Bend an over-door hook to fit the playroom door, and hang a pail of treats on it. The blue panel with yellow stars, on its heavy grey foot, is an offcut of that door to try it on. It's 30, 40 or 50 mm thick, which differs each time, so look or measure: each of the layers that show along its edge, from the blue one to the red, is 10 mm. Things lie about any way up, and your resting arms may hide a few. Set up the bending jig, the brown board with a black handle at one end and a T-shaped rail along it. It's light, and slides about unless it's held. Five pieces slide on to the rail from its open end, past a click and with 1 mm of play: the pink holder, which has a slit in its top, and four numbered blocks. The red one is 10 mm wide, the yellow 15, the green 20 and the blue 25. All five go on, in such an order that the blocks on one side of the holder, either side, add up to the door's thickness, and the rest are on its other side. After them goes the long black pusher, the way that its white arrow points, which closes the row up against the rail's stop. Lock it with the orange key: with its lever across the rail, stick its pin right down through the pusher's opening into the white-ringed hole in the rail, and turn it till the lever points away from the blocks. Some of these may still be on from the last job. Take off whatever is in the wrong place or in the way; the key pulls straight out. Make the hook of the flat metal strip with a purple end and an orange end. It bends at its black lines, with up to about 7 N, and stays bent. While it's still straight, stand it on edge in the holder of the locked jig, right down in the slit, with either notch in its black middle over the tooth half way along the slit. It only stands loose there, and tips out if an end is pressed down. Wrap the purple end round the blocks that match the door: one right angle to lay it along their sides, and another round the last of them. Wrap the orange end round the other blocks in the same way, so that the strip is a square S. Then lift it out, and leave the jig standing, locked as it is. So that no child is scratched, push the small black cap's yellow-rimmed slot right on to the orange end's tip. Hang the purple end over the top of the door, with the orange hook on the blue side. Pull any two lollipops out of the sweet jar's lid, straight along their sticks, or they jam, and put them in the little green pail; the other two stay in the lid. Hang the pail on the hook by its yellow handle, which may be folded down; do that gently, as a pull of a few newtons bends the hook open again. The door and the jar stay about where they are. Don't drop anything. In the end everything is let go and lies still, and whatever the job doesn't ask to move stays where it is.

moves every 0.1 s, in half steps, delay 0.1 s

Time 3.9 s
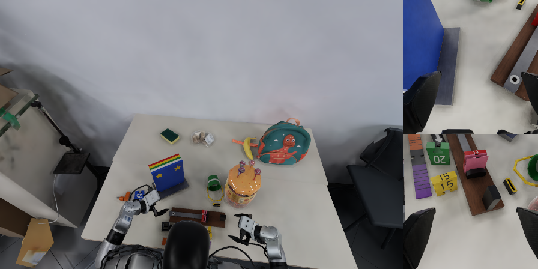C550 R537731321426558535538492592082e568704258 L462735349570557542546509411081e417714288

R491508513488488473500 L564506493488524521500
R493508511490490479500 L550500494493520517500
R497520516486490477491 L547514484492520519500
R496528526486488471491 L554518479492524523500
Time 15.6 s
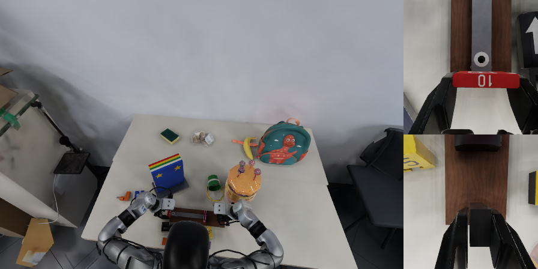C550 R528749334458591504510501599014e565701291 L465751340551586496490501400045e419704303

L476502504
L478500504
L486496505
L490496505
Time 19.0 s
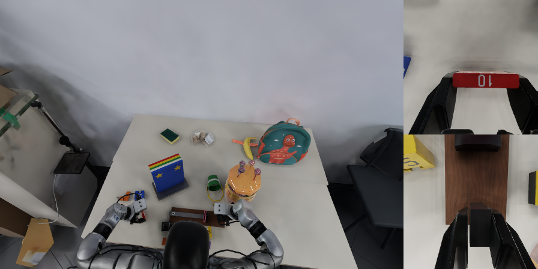C550 R528749334458591504510501599014e565701291 L435753337547586520542498409044e409694287

L496506498
L496504498
L496506498
L496506498
L496506498
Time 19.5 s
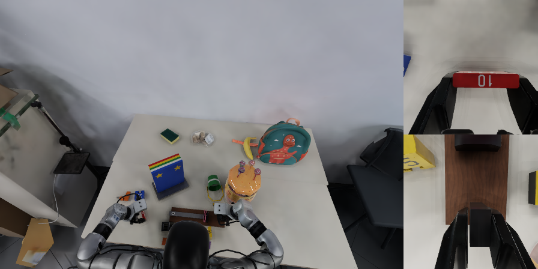C550 R528749334458591504510501599014e565701291 L435754338546586520542498409044e409695287

L498502498
hold
hold
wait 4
L498502500500500502516
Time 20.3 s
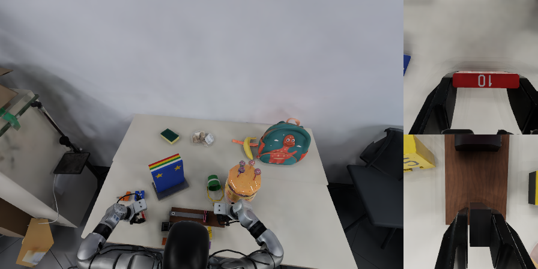C550 R528749334458591504510501599014e565701291 L435754338546586520542499409044e409695287

L498502500500500502516
L502500500500502500511
L504496502
L504496502
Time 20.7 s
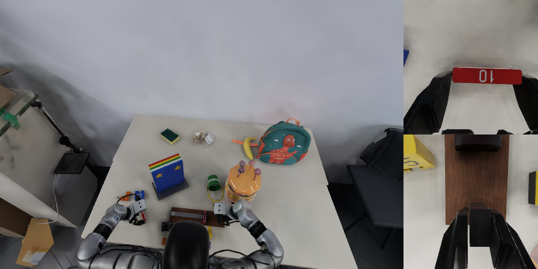C550 R528749334458591504510501599014e565701291 L434754337545587520543498410058e409695287

L504496504
L502498502
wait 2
L498470498502502498500
L494440497502504496500
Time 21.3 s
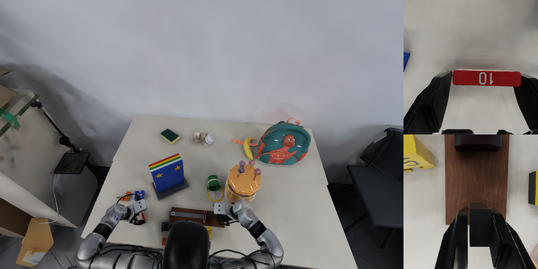C550 R528749334458591504510501599014e565701291 L434754337545587520542499409058e409694287

L527436508503508492500
L564450523505514486500
L582468525501516486500
L553490508495510492500
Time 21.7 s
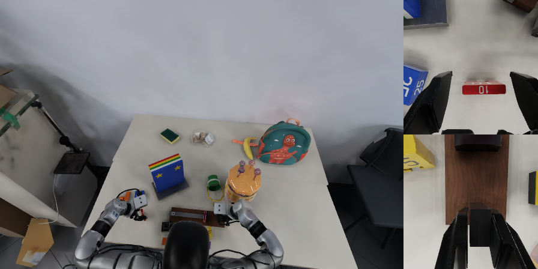C550 R528749334458591504510501599014e565701291 L439744340551584520537500407058e410691288

L550494504496510496500
L559490509498512494500
L576480520499516490500
L551490510498510494500
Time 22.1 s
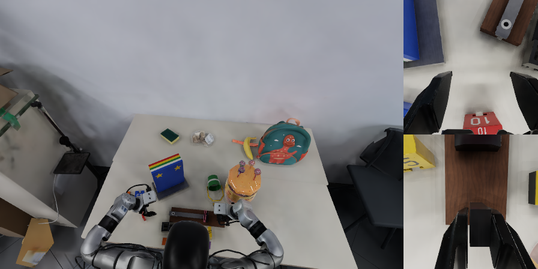C550 R528749334458591504510501599014e565701291 L451740344557580516529499404058e412695294

L550496504498512494500
L560496503500514494500
L583490505501518490500
L558496501500512494500
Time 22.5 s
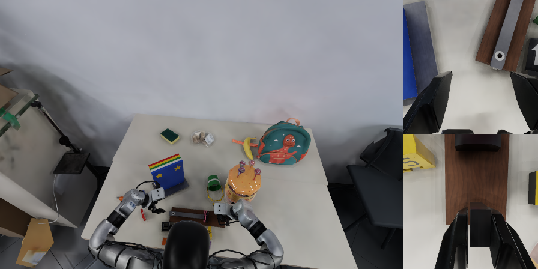C550 R528749334458591504510501599014e565701291 L462738346563577512521497402058e415699300

L558502493500512494500
L565504491501514492500
L585504487503520488500
L561502491503514492500
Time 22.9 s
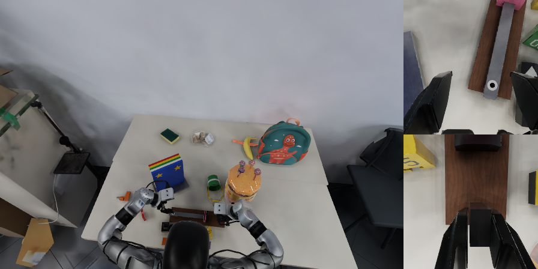C550 R528749334458591504510501599014e565701291 L473739345568573506513496401058e419703304

L559508485503514494500
L564510479503514494500
L578512471503518490500
L558508479503514492500
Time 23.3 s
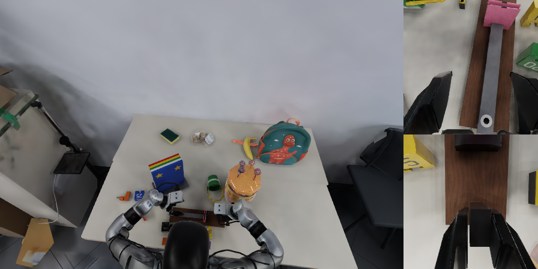C550 R528749334458591504510501599014e565701291 L484740342572570500505496400058e424708307

L549508482503512494508
L545506484505512494508
L545506484505512494505
L537502487503510494500
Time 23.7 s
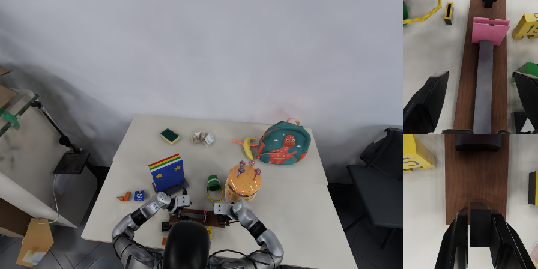C550 R528749334458591504510501599014e565701291 L493743339575567496498497400065e428711309

L531502489504508496500
L527500492504506496500
L526500494504506498500
L524498494504506498500
